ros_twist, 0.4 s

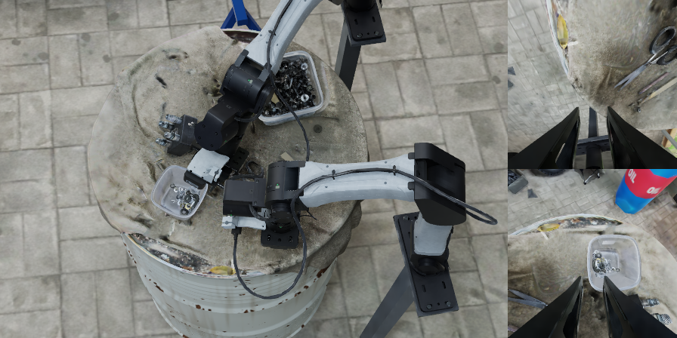R 407 107 99, 42 38 -83, 80 -59 14, 31. L 285 238 108, 0 0 -100, -25 -97 0, 39. Camera 409 686 1533, -6 -38 -92, -99 16 0

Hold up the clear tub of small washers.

right_twist: {linear: {x: 0.001, y: 0.003, z: -0.003}, angular: {x: 0.00, y: 0.00, z: 0.00}}
right_gripper: {position: 0.030}
left_twist: {linear: {x: 0.000, y: 0.001, z: 0.000}, angular: {x: 0.00, y: 0.00, z: 0.00}}
left_gripper: {position: 0.040}
